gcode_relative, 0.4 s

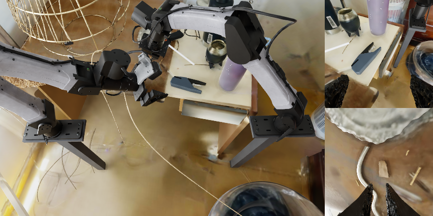R 297 66 38, 11 28 -95, -26 -92 -30, 21. L 111 20 129, 22 -84 -49, -97 -25 0, 89. Camera -280 5 748, 44 1 -90, -1 -100 -2

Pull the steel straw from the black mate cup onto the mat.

T1 G91 G1 X-20.3 Y-31.4 Z39.7 A2.7 B-1.5 C0.0 S22.1
T2 G91 G1 X0.0 Y0.0 Z0.0 A0.0 B0.0 C0.0 S88.9
